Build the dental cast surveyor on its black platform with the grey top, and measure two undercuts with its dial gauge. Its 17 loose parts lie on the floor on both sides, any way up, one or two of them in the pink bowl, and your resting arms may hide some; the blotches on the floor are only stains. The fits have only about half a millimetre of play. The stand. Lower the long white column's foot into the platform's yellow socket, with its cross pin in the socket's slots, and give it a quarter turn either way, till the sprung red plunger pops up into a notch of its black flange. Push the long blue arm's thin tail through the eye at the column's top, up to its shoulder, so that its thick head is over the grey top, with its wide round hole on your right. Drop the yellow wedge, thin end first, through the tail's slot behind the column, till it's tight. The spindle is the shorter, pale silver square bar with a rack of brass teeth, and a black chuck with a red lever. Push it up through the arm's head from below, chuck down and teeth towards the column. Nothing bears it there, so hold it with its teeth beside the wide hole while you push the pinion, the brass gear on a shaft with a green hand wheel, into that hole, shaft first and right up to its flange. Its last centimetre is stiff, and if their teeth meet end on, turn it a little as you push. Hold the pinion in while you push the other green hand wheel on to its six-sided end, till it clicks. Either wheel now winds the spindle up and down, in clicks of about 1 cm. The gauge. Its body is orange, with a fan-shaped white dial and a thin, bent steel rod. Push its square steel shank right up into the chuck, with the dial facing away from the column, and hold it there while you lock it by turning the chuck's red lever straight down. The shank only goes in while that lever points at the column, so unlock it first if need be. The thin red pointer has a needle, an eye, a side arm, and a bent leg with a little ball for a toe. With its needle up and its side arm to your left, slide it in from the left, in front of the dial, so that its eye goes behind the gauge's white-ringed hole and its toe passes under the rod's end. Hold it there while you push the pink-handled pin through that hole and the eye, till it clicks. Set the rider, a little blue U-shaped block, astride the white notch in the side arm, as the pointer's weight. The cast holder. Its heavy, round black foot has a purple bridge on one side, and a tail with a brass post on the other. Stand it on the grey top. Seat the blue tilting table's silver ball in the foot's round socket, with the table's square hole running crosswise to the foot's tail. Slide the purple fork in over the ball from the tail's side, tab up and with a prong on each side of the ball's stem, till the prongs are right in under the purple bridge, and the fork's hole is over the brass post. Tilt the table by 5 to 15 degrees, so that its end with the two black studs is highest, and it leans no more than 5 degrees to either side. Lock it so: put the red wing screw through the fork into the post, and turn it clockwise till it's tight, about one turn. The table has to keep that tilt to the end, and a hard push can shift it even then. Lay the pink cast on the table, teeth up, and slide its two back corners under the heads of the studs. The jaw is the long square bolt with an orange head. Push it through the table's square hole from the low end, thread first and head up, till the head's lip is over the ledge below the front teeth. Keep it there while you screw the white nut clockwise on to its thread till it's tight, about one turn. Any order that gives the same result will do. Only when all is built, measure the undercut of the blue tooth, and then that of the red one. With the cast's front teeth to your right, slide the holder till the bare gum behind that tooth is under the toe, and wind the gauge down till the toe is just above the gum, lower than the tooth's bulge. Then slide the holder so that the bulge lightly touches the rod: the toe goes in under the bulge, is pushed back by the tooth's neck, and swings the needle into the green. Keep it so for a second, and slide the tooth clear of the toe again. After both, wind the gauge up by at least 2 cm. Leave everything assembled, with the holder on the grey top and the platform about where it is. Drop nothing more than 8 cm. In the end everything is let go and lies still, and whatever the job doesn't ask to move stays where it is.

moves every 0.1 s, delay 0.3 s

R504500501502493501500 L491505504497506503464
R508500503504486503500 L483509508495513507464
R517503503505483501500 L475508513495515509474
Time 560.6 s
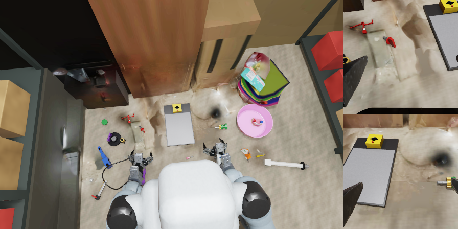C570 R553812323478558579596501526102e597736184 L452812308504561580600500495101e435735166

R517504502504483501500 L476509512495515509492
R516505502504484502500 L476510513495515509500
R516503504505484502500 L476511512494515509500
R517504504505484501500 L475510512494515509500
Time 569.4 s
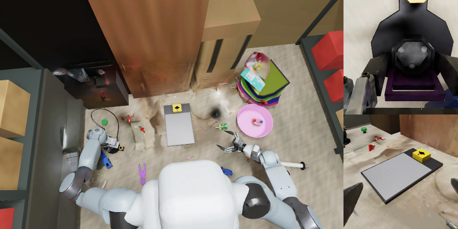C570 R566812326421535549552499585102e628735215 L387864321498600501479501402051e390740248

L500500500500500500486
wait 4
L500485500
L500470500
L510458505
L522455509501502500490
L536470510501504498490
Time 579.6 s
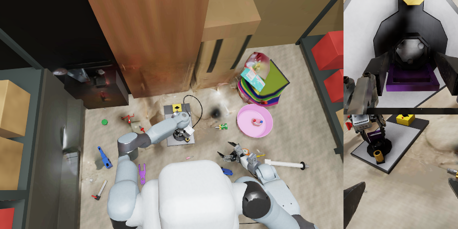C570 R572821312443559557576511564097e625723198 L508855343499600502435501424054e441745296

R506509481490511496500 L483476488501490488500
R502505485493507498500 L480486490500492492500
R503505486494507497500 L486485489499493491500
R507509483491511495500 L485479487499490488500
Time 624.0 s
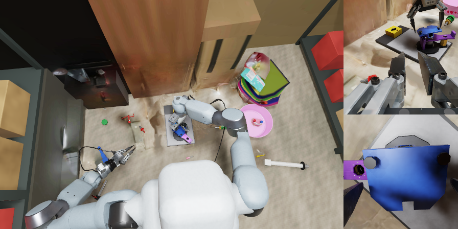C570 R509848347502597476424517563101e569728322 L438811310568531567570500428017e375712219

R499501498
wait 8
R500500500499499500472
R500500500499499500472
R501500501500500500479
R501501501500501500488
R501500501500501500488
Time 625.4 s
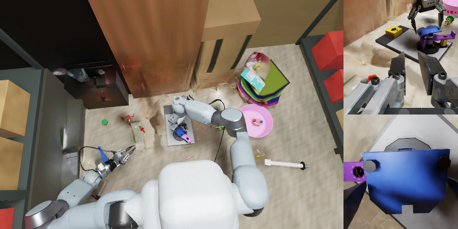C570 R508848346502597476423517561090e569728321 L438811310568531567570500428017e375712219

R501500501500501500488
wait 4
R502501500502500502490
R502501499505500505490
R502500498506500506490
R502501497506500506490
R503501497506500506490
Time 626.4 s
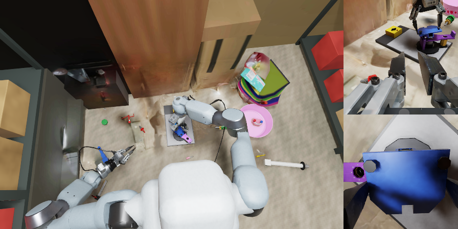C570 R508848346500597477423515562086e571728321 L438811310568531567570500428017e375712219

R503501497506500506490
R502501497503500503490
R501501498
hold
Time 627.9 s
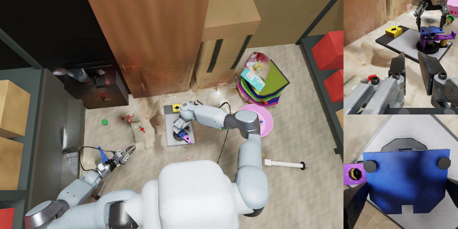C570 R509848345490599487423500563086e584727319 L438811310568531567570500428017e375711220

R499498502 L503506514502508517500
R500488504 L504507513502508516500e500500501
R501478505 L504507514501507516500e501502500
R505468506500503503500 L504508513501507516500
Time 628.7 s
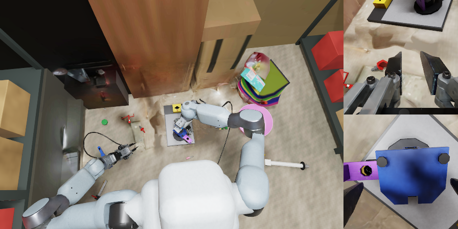C570 R512841344488598486425500566101e590724319 L439822316559560554547528416023e374710221

R523488494499514512500 L506508513502508516500
R520487492498514513500 L506509511501508517500
R517486492498514514500 L506509511501507516500
R519486493499514513500e540498463 L507508512501508516500
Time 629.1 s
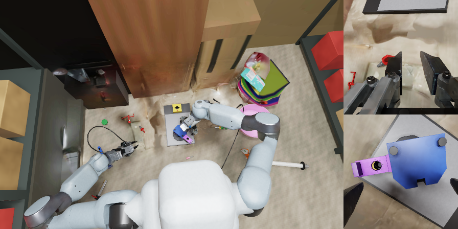C570 R518835344475596488435492575101e605721312 L440826319550571550533538413023e375713223

R519487492499513513500 L506509511500508516500
R518486492498514513500 L507508512501508516500
R520487494498514512500 L506509511501508516500
R520487494499514512500 L507510510501507516500
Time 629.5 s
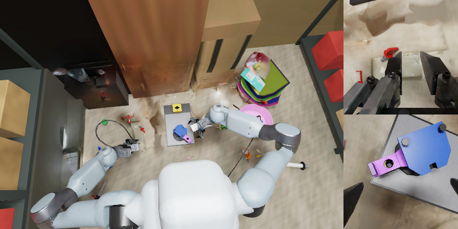C570 R527831340456590493454484587101e622720298 L441831323536582545512544411023e377719227

R520487494499514513500 L506510511501507517500
R521487493499514513500 L507510510500508516500
R522488494499514512500 L506510511500508516500
R522488494499514512500 L503511511500508517500
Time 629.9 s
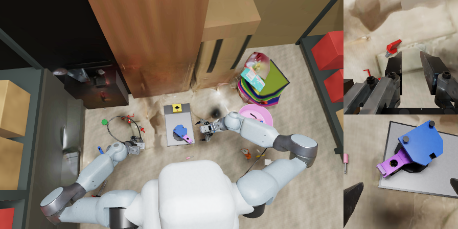C570 R535827337440580501476481595101e634716285 L442836327519588543491545411023e381727232

R522488494498514512500 L504512510500508517500
R522489494498514512500 L503512510501507517500e520523519
R523489495499514511500 L503512510500507517500e522524517
R524490494499514511500 L503514508499507517500
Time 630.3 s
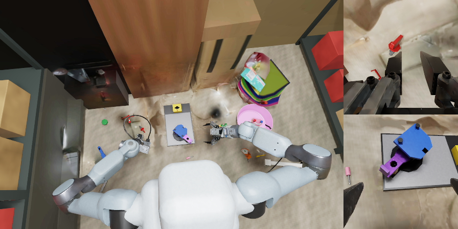C570 R545822333427566514502481598101e641710273 L444841332499591542467540414023e387737242

R524490492498514512500 L502513510500507517500
R524491492498514512500 L502513509500507517500
R525492493498514511500 L501513509500508518500e526520515
R523492493498513510500 L501513509500507517500e527520510
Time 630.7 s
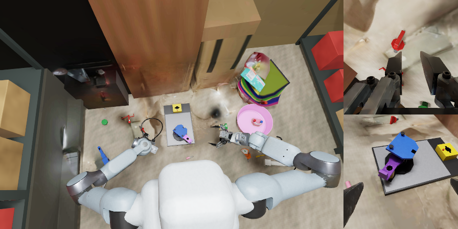C570 R552818331421555527522485596101e645706266 L445845335483588544451531419023e395745249

R515495496499508506500e502499489 L500511502499503510500
R512496497499507505500e502501490 L498509501499503508500
R512492501500508507500 L496506506500504510500
R513493499500507506500 L500507505500504509500e516511503
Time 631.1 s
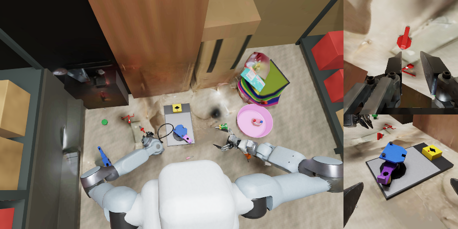C570 R561815327419544540541493591101e646703262 L447849339468582548437519425023e405752256

R511495500500506504500 L499506503500503507500e514510499
R507496500500504503500 L497506499499501504500
R504497502 L498505501499501506500
R502497505 L499505503500503508500
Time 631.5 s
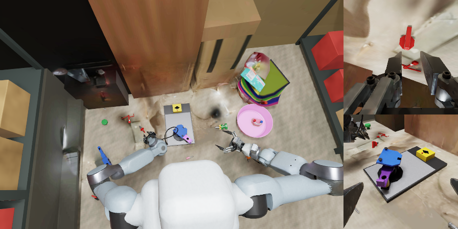C570 R565813326420537547550498587101e647704259 L447851341461577550431512429023e410755258

R500496505 L501506504500504508500e516509502
R499496504 L497506504499503509500e516509500
R499496505 L498507501499501506500
R499496505 L497504499499500503500
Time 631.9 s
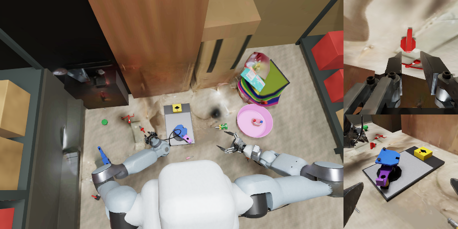C570 R567813325420537548552499586101e647704258 L448853342457574552428506431023e414757259

R499496505 L496502498
R499496505 L497501499
R499496505 L498500500
R499497503
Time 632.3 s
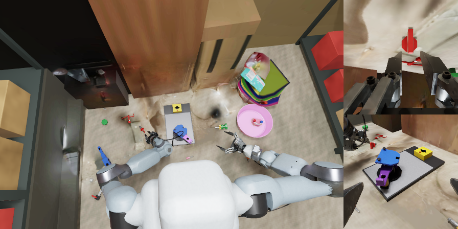C570 R567813325420537548552499586101e647704258 L447855343453571552426500433023e419759260

R499498502
R499499501
hold
hold
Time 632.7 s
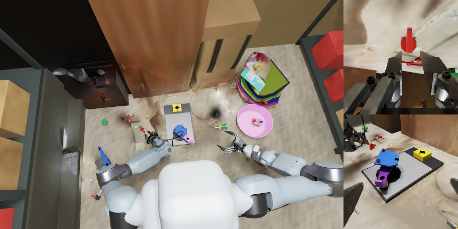C570 R567813326420536549552499586101e647704258 L447855343453571552426500433023e419759260

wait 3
L495509506501501500500
L491516510501502500500
L489514507
L491510507
L494510509
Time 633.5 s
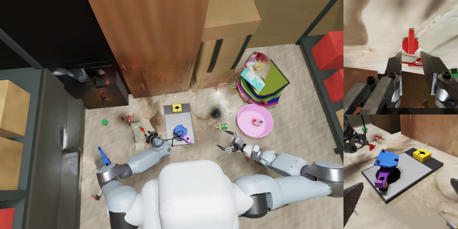C570 R567813326420536549552499585101e647704258 L446857345453571553425500434023e419760260

L493509508e506504498
L494506504e505504496
L496506502
L497506502
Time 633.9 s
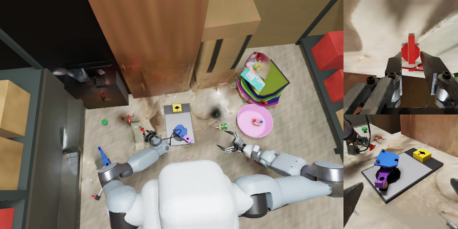C570 R567813326420536549552499585101e647704258 L443861348453570554425500434023e421760261

L497506503
L496506504
L496505504
L496504504
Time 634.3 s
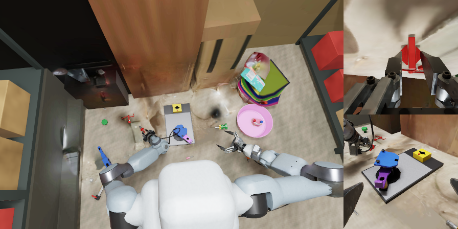C570 R567813326420536549552499585101e647704258 L441864349453570553425500434023e422761260

L499502502
hold
hold
hold
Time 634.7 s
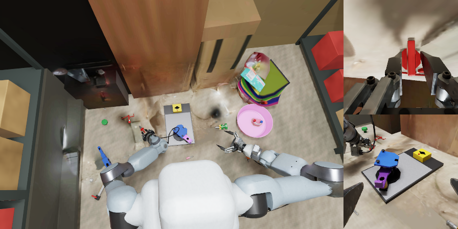C570 R567813326420536549552499585101e647704258 L440865350453570553425500434023e423761261

L501500501501500500477
L501500501500500500477
L500500500500501500486
L499500500500500500493
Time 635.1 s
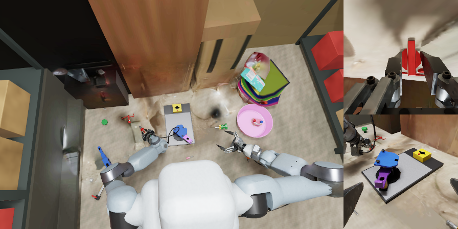C570 R567813326420536549552499585101e647704258 L440866350453570553425500434018e423761261

L500501499500500500493
L500501499500500500493
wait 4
L500486499
L500471499
L509459500499499496493
L518454500497497493492
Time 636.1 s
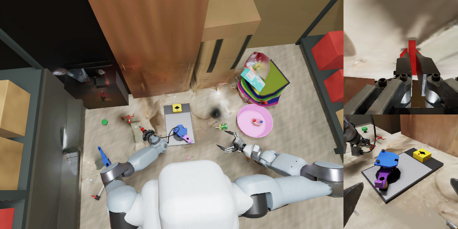C570 R567813326420536549552499585101e647704258 L440865350453570553425500434008e422761261

L528462499496495488492
L535474497494494485492
L521486498496497491492
L520486500497496491492
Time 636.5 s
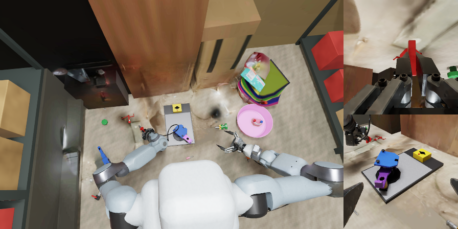C570 R567813326420536549552499585101e647704258 L443851348455575548428501431008e416758260

L526486493493493488492
L533481494493493485492
L534480496493493485492
L532480494493493485492
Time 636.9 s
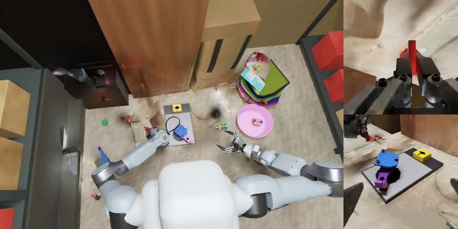C570 R567813326420536549552499585101e647704258 L453845345465586538434506425008e415757261

L533480495493493485492
L532481494492492485492
L532482494492492485492e500495512
L531481495493492486492e496493513
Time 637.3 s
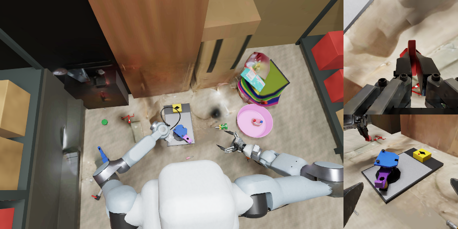C570 R567813326420536549552499585101e647704258 L467838341482595524444510417008e417758263

L528481496494493487492
L531482494493493485492
L532482493492493485492e498495508
L531483491492492486492e494493509
